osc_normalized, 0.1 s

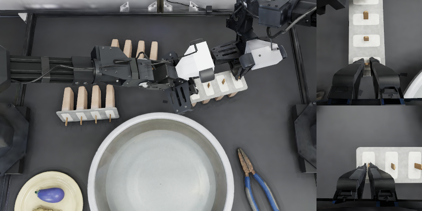R 149 -202 109, -42 -10 -90, -24 97 1, 2. L 116 -85 110, 15 -59 -79, -97 -24 0, 8. Camera -149 3 795, 30 1 -95, 0 -100 -1

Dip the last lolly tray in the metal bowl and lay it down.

[0.001, 0.001, 0.037, 0.000, 0.000, 0.000, 1.00, 0.002, 0.000, 0.028, 0.000, 0.000, 0.000, 1.00]
